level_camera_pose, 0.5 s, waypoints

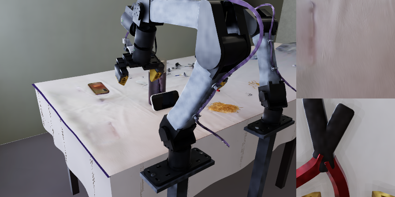R 362 435 1231, -12 97 20, 86 0 51, 31. L -33 242 761, -16 92 37, 91 -1 41, 92. Camera 448, 0 38 93, 100 0 0
R590609558488597520586500551031 L492560440484592537591499541092

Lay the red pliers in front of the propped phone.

R590606558487597520586501551000 L492560440484592537591499541093
